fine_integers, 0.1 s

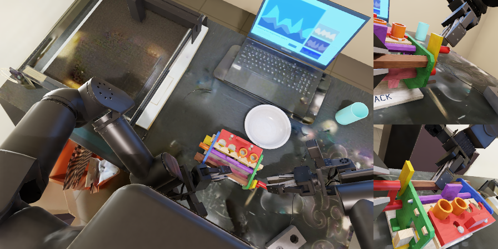R 319 -217 120, -50 70 -51, 71 1 -70, 32. L 283 -71 90, 62 -70 -35, -49 0 -87, 20. Camera 166 16 899, 24 13 -96, 49 -87 0
31880,-21712,11971,-17042,-12275,3,3207,28289,-7132,9043,-12710,20686,-16691,2007

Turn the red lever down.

31481,-21297,11690,-17032,-12266,48,3120,28290,-7132,9043,-12710,20686,-16691,0
